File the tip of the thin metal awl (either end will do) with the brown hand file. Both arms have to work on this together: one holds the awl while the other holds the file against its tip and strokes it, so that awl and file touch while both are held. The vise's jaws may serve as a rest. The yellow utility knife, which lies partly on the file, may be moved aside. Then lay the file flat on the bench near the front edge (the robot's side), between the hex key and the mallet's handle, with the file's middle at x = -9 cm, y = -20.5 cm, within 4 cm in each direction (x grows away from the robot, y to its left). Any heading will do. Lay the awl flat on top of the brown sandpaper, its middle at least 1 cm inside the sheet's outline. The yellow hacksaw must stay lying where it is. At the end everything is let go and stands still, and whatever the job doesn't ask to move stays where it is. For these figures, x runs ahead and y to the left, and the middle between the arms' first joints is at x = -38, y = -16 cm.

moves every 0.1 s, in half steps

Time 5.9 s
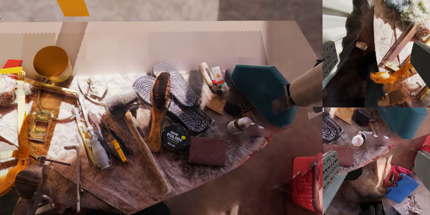C575 R579610278500600501600500504082e601576233 L372610269500600503570498572081e398577225

R494502496500496500495 L512502499500502500495
R490504495502492500495 L528502495500502500495
R486506495502492498500 L532504496500504500500
R486506493500492498500e518492497 L532504496
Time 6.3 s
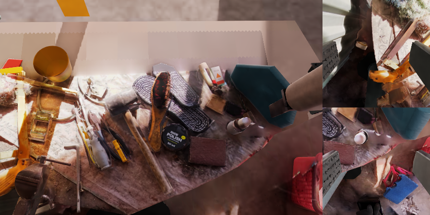C575 R577611276500600500600500509078e601577232 L376610268499600503571498570078e401578224

R486504493500492500500e526490497 L532504494498504498500
R492504494502490498500 L534504494
R490504495502490498500 L532504496498504500500
R486506495502492500500 L532504496e507508490
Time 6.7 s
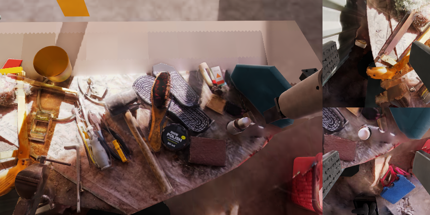C575 R575612274500600500599500515078e604576232 L382611268499600502572499569078e404578223

R492502500e522488499 L522502495e496508494
R492504498502494498493e528484501 L520502493500504500492
R492504496502490498493 L526502493500504500492
R488506495502490498500 L532504494
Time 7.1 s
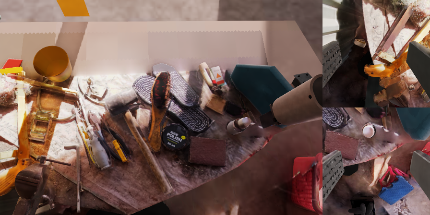C575 R572614272500600500598500520073e607575231 L386612267498600502574500567072e405580221

R486506493500492498500 L532504496498502498500
R486506493500492500500e518486501 L532504494498504500500e502508492
R486506495502490500500e526484501 L532504494e500510492
R490504495502490498500 L534504494500506500500
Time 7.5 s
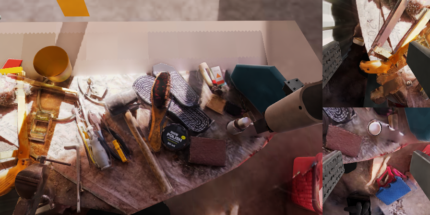C575 R569615270500600500596500527072e609573231 L392613266498600502575501566072e407581219

R488506495502492498500 L532504494
R492504498 L522502495
R492504498502494500494e516486501 L520502495498504498493
R488504497502492500494e520484503 L526504493498504498493
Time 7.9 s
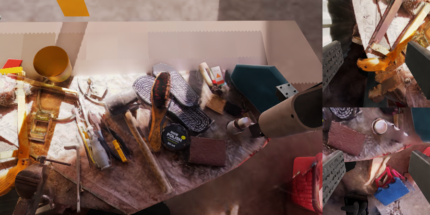C575 R567616269500600500595500531069e610573231 L396614266498600502576501565068e408582218

R490506495502490498500 L530504494
R488506495502490500500 L530504494498504500500
R486506493502490500500 L530506494
R486508493502492500500 L530506494498504500500
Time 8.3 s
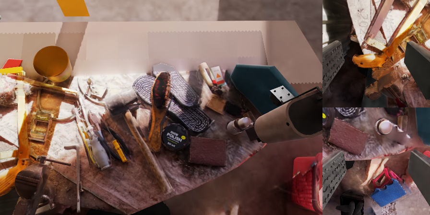C575 R565617268500600501593500537067e611572231 L402615265497600501577501563067e409583217

R486508495500492500500e508488504 L530504492498506500500
R486508495500490498500e510484507 L530504492
R494502498502494498500 L520502495
R492502498502494500493 L520502495500504500493
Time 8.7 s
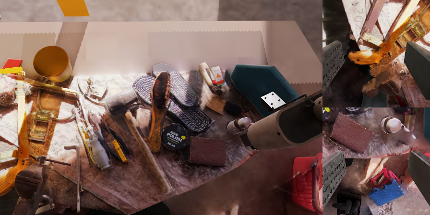C575 R562619266500600499591500542066e611571231 L407616264497600501579502561065e409584216

R488506495502492500493 L526504493500504500493e490506499
R486508495502492500500 L530506494e490504499
R486508495502490500500 L528504493498506500500
R486508495502490500500e506490504 L528504493
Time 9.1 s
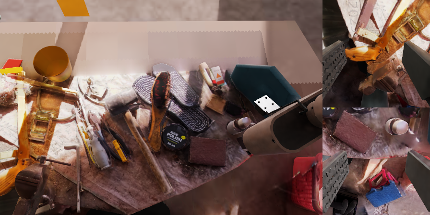C575 R560621264499600500588501548062e611571231 L413617263496600501580503559062e408585215

R486508495502492500500e508488506 L528506493498504500500
R488508493502492498500 L530504494e490502503
R486508493502490498500 L530504494500504500500e484504505
R490504497500494500500 L516502495
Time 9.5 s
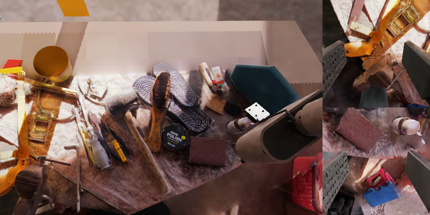C575 R557623262500600499585500553061e611571231 L419618262496600500582503557061e408585215

R492504500502494500493 L516502495498502500492
R488508497502492500493e506490504 L524504493498502500492
R486510493502492500500e506488506 L528506493e484500507
R488508495502490500500 L530506492500504500500e477500511
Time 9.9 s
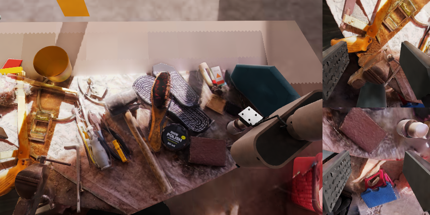C575 R555624261500600499582501558056e611570232 L424620260496600500582503557055e407586215

R488508495502490500500 L524506493500508502500
R486508495502492500500 L526506493
R486508495500492500500 L528504493498504500500
R486508495500490500500 L530504494e485494513
